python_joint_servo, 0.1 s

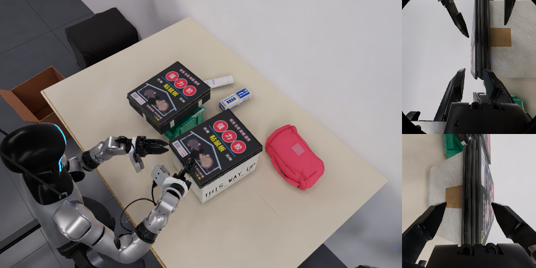R joints -32 -33 -12 -13 -31 -7 68, 358 -132 148, 72 54 -43, 51 0 86, 81. L joints -28 -2 -14 -21 80 -11 -34, 339 -29 170, 81 -59 -2, -1 1 -100, 32. Camera 90 -581 1151, 32 45 -84, 82 -58 0
right.servo_j([-0.562, -0.583, -0.208, -0.228, -0.534, -0.121, 1.182])
right.gripper.move(0.081)
left.servo_j([-0.488, -0.039, -0.247, -0.375, 1.394, -0.187, -0.594])
left.gripper.move(0.032)

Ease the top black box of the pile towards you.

right.servo_j([-0.563, -0.595, -0.222, -0.221, -0.533, -0.120, 1.185])
left.servo_j([-0.491, -0.052, -0.266, -0.374, 1.396, -0.188, -0.588])
left.gripper.move(0.033)
